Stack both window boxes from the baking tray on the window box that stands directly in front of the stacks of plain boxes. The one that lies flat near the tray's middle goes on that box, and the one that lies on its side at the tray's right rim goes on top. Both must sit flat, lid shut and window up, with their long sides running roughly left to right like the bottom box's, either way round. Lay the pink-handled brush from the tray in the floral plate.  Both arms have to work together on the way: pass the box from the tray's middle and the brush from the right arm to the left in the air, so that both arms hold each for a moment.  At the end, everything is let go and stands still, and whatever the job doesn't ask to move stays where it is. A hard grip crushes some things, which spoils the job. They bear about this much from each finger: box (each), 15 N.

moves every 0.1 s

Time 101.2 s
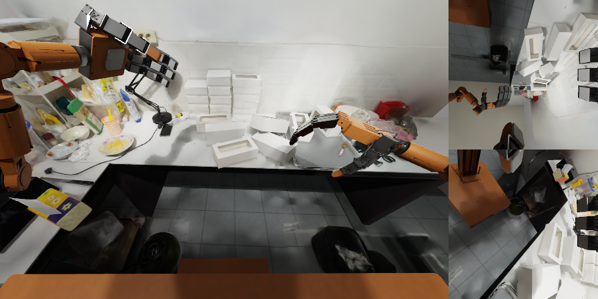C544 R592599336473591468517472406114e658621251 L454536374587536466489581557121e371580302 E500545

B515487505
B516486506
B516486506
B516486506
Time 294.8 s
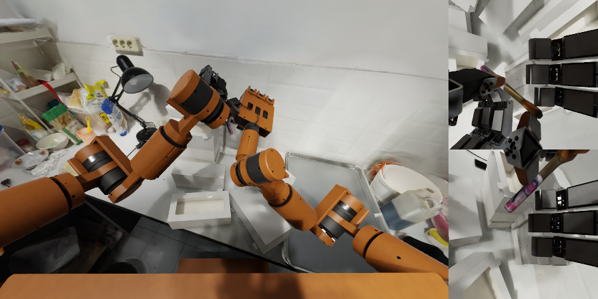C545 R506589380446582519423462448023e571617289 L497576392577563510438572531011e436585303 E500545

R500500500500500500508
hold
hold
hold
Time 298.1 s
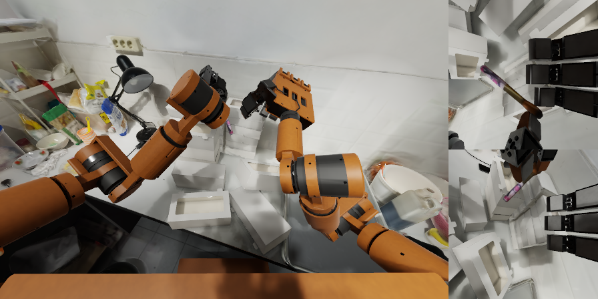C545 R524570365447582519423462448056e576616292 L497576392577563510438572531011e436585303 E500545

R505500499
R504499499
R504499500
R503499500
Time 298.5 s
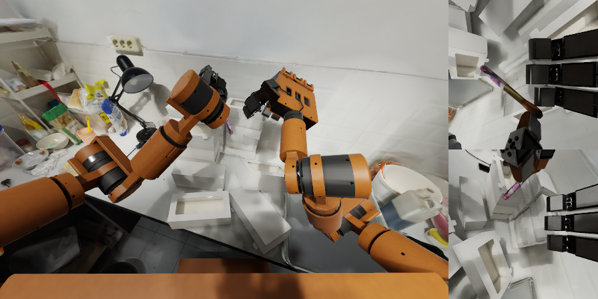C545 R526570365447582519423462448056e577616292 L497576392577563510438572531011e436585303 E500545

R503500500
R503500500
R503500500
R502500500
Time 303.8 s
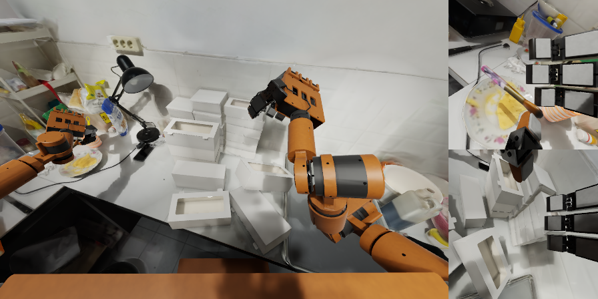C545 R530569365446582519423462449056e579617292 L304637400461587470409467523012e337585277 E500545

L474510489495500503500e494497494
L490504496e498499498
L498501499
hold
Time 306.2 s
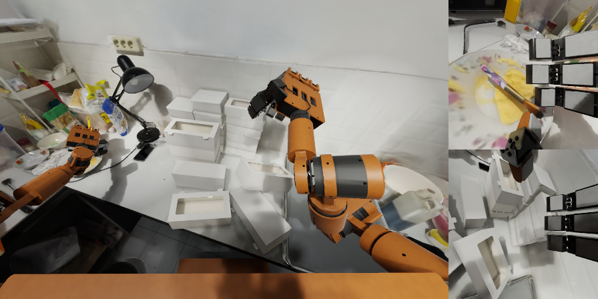C545 R530569365446582519423462449056e579617292 L304664408461586468410471532012e353598287 E500545

L501501500500500501510
L500496500500500500514
L500493500500500499513
L499480500500500499510
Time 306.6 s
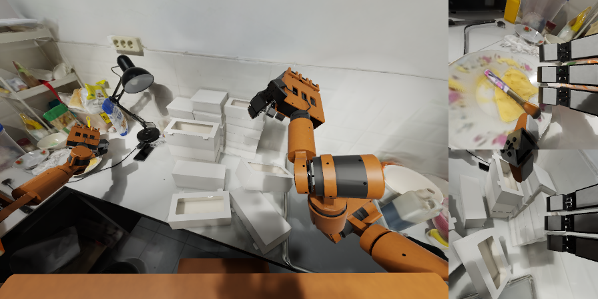C545 R530569365447582519423462449056e579617292 L304662408460586468410471533037e351597286 E500545

L500469500500500500506
L503458492
L505452483
L505449479
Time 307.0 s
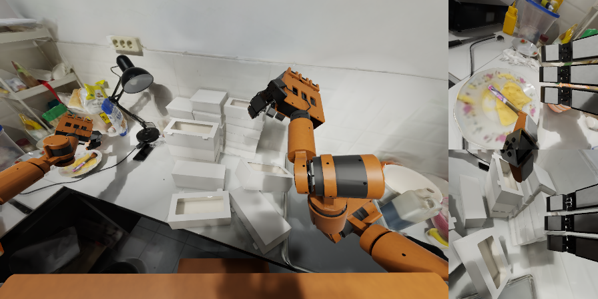C545 R530569365447582519423462449056e579617292 L306644404459586468411470533040e339587279 E500545

L505449478
L503470487
L503493498
hold
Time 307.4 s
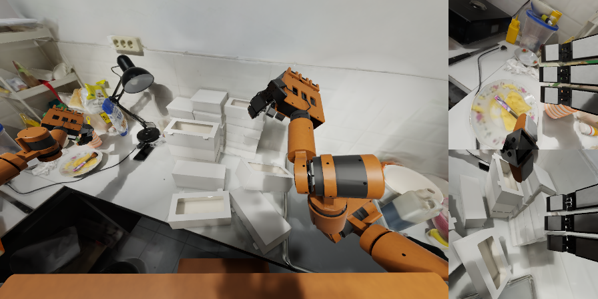C545 R530569365446582519423462449056e579617292 L306633399460586468410470532040e333579274 E500545

hold
hold
hold
hold
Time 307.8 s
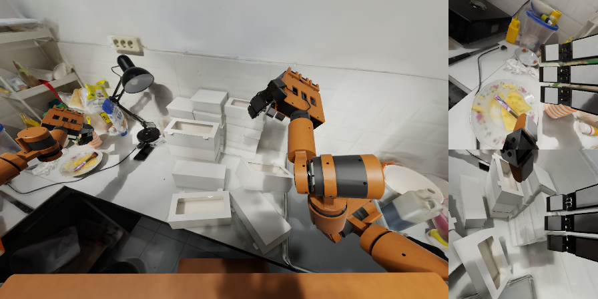C545 R530569365446582519423462449056e579617292 L306633399460586468410470532040e333579274 E500545

hold
hold
hold
hold
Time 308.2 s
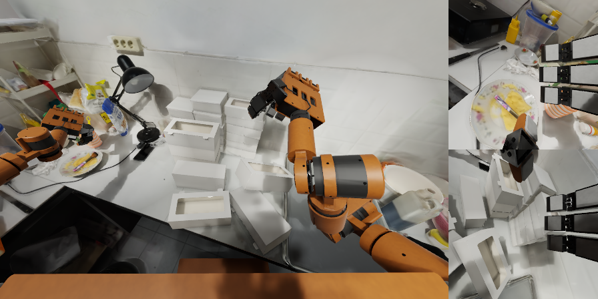C545 R530569365446582519423462449056e579617292 L306633399460586468410470532040e333579274 E500545

hold
hold
hold
hold
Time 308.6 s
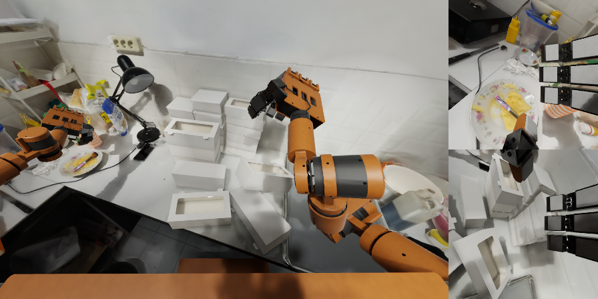C545 R530569365446582519423462449056e579617292 L306633399460586468410470532040e333579274 E500545

done
